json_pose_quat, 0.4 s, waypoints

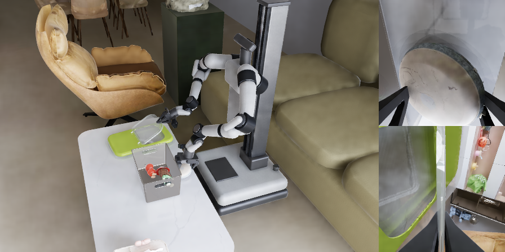R 411 -236 115, 88 -12 -45, 46 5 89, 5. L 382 142 35, 23 0 -97, -97 2 -23, 73. Camera 870 1480 1294, -30 -77 -56, -93 36 0
{"right": {"position": [0.411, -0.236, 0.115], "rotation": [0.412, 0.610, 0.595, 0.322], "gripper": 0.005}, "left": {"position": [0.382, 0.142, 0.035], "rotation": [0.082, -0.694, 0.710, -0.082], "gripper": 0.073}}

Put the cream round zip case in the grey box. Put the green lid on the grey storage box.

{"right": {"position": [0.410, -0.234, 0.113], "rotation": [0.408, 0.607, 0.601, 0.322], "gripper": 0.000}, "left": {"position": [0.380, 0.140, 0.064], "rotation": [0.072, -0.694, 0.713, -0.074], "gripper": 0.017}}
